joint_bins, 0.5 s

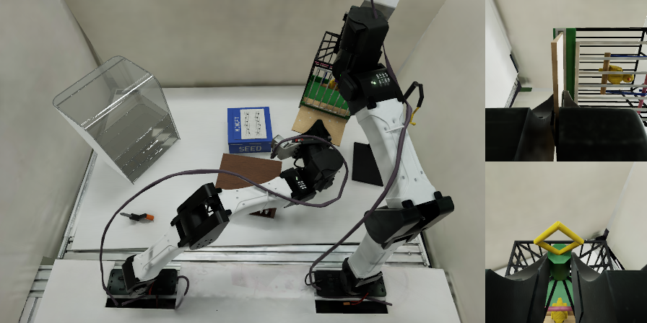R joints 16 103 123 -25 38 6, 502 -264 478, 92 -38 -6, -39 -92 -4, 22. L joints -66 138 116 19 -71 -90, 398 -204 265, 99 11 -1, 2 -5 100, 2. Camera -80 2 882, 50 1 -87, 1 -100 -1

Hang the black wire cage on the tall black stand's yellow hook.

127 128 129 126 126 129 0 128 129 129 127 129 128 0
